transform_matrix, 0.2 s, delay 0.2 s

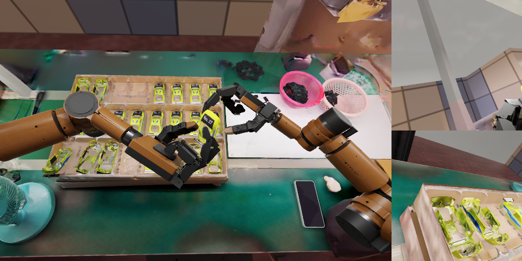R 440 -51 252, -64 68 -36, -76 -62 19, 73, tips -96 -70 152, -119 -144 154, -95 -164 153, -37 -90 44, -19 -109 35. L 388 7 317, 73 -66 16, -67 -65 37, 28, tips -93 76 146, -107 125 140, -63 119 142, -37 90 43, -19 109 35. Camera 180 44 776, 41 -4 -91, -3 -100 3
right matrix: 0.099 -0.762 -0.640 0.440 -0.398 -0.619 0.677 -0.051 -0.912 0.188 -0.364 0.252; gripper: 0.073; thumb: -0.096 -0.070 0.152; index: -0.119 -0.144 0.154; middle: -0.095 -0.164 0.153; ring: -0.037 -0.090 0.044; little: -0.019 -0.109 0.035
left matrix: 0.142 -0.667 0.731 0.388 0.375 -0.647 -0.664 0.007 0.916 0.368 0.158 0.317; gripper: 0.028; thumb: -0.093 0.076 0.146; index: -0.107 0.125 0.140; middle: -0.063 0.119 0.142; ring: -0.037 0.090 0.043; little: -0.019 0.109 0.035

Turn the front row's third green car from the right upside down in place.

right matrix: 0.098 -0.762 -0.640 0.433 -0.398 -0.619 0.677 -0.046 -0.912 0.188 -0.364 0.255; gripper: 0.072; thumb: -0.096 -0.070 0.153; ring: -0.037 -0.090 0.043
left matrix: 0.141 -0.667 0.731 0.388 0.375 -0.647 -0.663 0.007 0.916 0.368 0.159 0.317; gripper: 0.026; thumb: -0.093 0.076 0.147; index: -0.107 0.125 0.141; middle: -0.063 0.119 0.143; ring: -0.037 0.091 0.043; little: -0.019 0.109 0.034
